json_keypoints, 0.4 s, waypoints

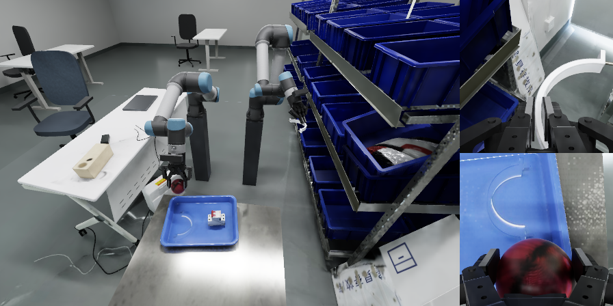R 940 -87 138, 47 2 -88, 3 -100 -1, 61. L 459 521 251, 65 41 -64, 53 -85 -1, 7. Camera 1552 232 845, -78 -10 -62, -12 99 0
{"right": {"points": [884.0, -89.7, 244.3, 938.5, -46.7, 138.5, 941.2, -127.2, 137.8]}, "left": {"points": [381.3, 472.1, 328.2, 466.4, 509.6, 251.2, 452.1, 532.7, 251.4]}}

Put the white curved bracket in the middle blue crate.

{"right": {"points": [913.1, -33.9, 234.2, 967.2, -8.7, 128.2, 970.6, -48.5, 128.0]}, "left": {"points": [225.3, 540.8, 329.7, 292.1, 606.9, 254.4, 276.5, 619.8, 254.6]}}
